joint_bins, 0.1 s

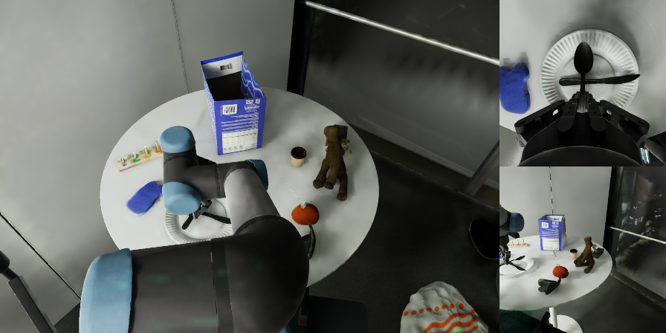R joints -161 -96 129 -123 -90 36, 323 250 48, 1 0 -100, -29 -96 0, 13. Camera -202 -4 870, 66 11 -75, 17 -99 0

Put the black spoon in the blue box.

124 130 115 139 128 117 0
